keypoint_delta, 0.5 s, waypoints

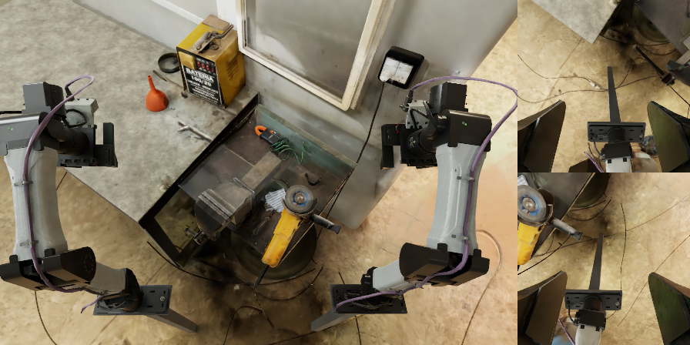R 362 661 423, -1 89 45, 100 0 2, 87. L -402 654 421, -1 88 48, 100 1 1, 87. Camera 1065, 0 86 51, 100 0 0

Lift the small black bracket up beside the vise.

R461583551572505497456507477
